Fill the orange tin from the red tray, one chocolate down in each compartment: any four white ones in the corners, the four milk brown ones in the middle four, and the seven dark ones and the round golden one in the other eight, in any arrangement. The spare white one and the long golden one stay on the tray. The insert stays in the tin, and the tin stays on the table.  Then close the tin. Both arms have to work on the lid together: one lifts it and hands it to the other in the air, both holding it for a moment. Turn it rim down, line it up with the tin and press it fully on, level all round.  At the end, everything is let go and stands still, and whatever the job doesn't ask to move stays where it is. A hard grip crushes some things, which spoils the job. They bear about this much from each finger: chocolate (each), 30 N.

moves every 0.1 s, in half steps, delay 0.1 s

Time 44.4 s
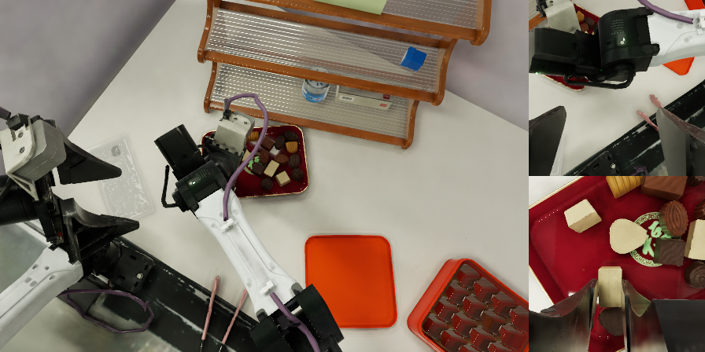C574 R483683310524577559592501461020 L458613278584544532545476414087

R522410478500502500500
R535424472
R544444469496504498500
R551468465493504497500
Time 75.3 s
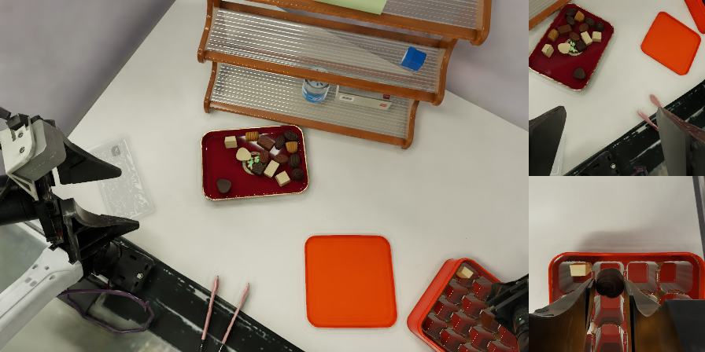C574 R614667244545571554577500436026 L458613278584544532545476414087

R496510509
R497506511
R500508512
R500508512
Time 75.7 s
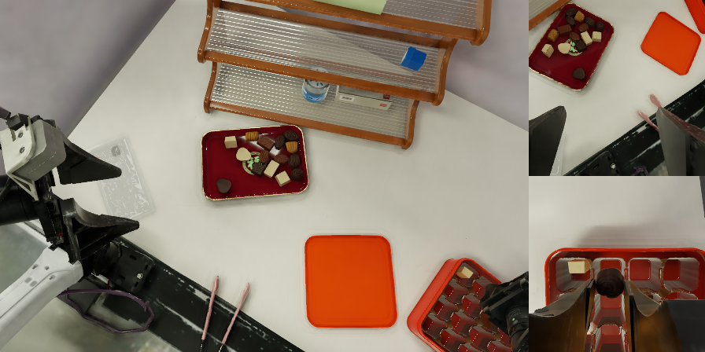C574 R614670244545571554577500436026 L458613278584544532545476414087

R502508511
R501508509
R502508511
R502506511
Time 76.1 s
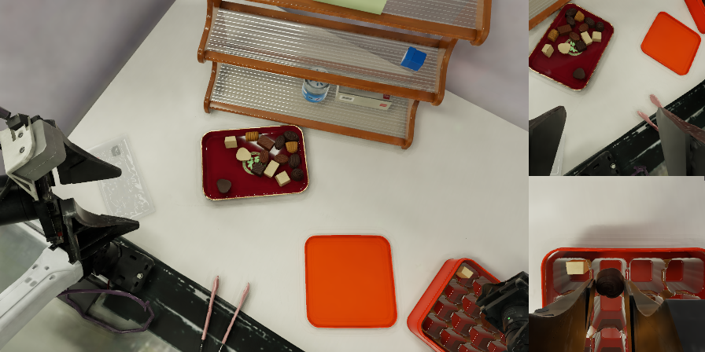C574 R614672244545571554577500436026 L458613278584544532545476414087

R502508511
R501510509
R501506509
R501508509
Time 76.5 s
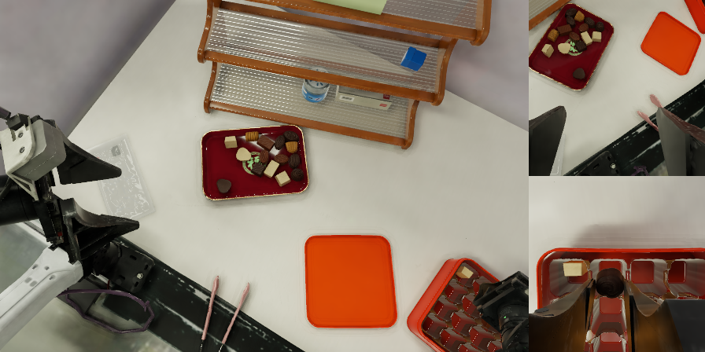C574 R614675244545571554577500436026 L458613278584544532545476414087

R502508511
R502506511
R502508511
R502508511
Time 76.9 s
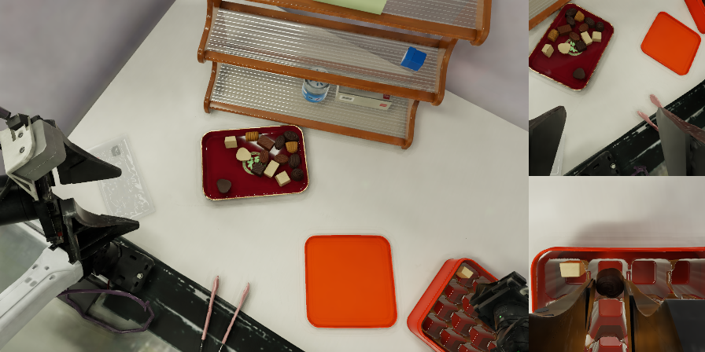C574 R614677244545571554577500436026 L458613278584544532545476414087

R502504511
R501500509
R501496509
R498496508
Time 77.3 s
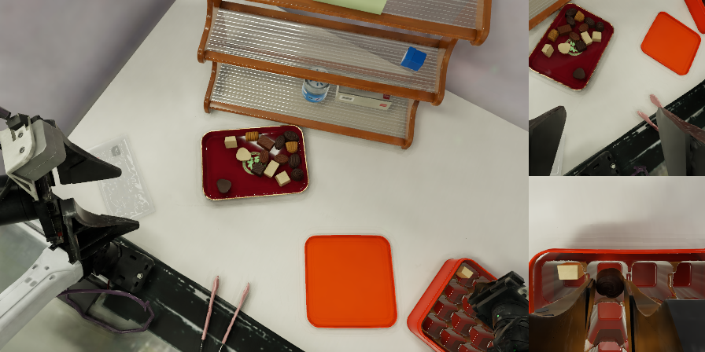C574 R614678244545571554577500436026 L458613278584544532545476414087

R498496508
R498496508
R500496507
R500498504502500499514
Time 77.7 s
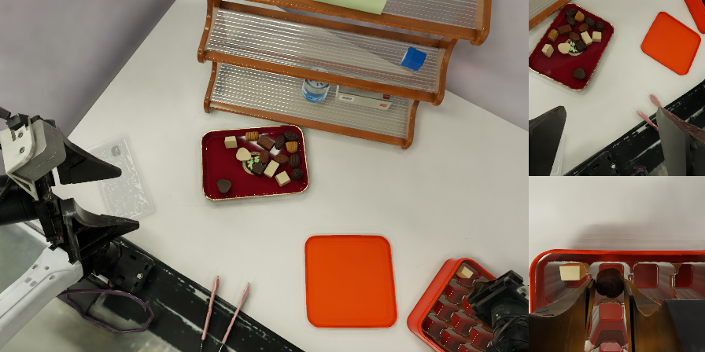C574 R614678245545570555578499437026 L458613278584544532545476414087

hold
hold
R500500500500500500492
R499500498498500501491
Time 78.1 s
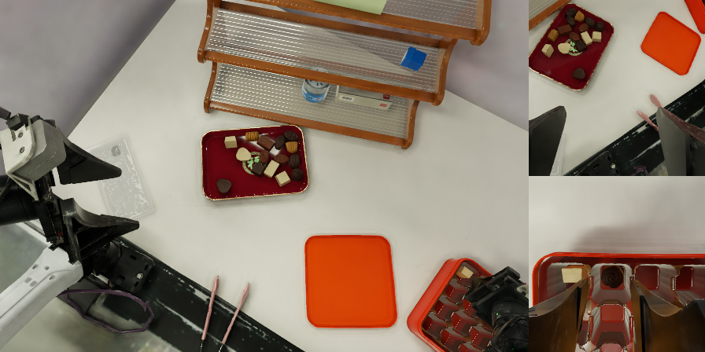C574 R614678246546570556578499437038 L458613278584544532545476414087

R499502498498500501493
hold
hold
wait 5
R498490501
